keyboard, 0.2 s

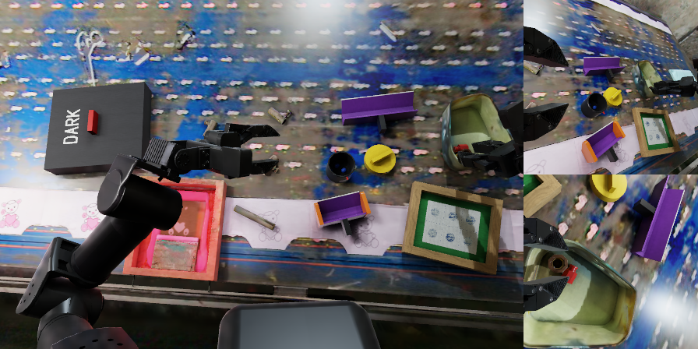R 453 943 331, -23 88 42, 88 0 48, 37. L -39 769 292, 68 67 29, -8 47 -88, 52. Camera 1015, -8 95 29, 100 8 0

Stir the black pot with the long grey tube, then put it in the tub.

R> d1 r18 s7
